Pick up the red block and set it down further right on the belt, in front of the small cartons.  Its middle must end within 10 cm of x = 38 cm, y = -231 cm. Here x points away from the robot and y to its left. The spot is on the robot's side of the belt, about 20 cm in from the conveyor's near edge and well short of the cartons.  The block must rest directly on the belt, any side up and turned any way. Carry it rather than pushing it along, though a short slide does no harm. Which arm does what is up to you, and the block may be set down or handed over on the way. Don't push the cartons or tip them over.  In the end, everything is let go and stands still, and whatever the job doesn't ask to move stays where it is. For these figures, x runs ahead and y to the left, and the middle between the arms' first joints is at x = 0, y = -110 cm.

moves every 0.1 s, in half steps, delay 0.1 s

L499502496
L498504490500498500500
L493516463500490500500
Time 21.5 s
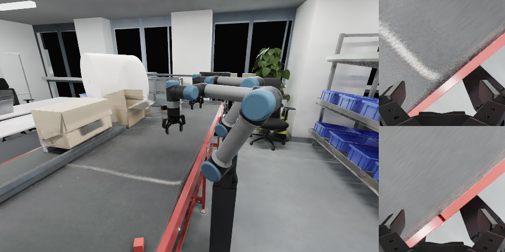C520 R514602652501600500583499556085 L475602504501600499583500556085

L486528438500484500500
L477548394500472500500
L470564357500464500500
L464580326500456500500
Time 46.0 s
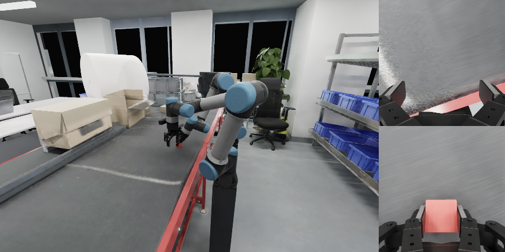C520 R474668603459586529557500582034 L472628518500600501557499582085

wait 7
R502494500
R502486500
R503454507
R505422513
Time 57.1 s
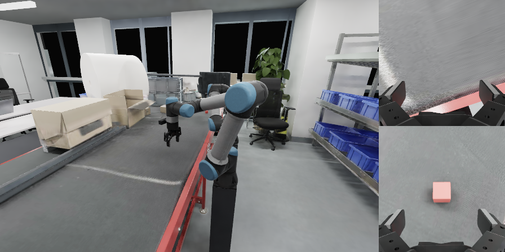C520 R560643860493587550599500514085 L471628518500600501557499582085

hold
hold
hold
hold
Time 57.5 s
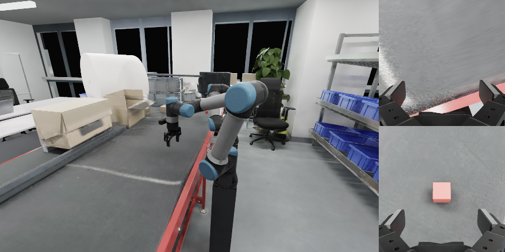C520 R560643860493586550599500514085 L471628518500600501557499582085

hold
hold
hold
hold
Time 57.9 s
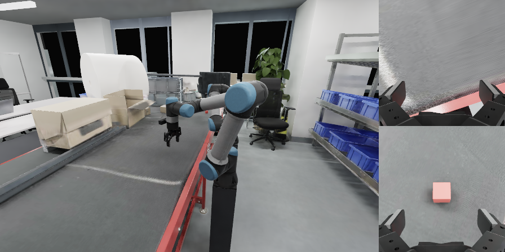C520 R560643860493586550599500514085 L471628518500600501557499582085

done
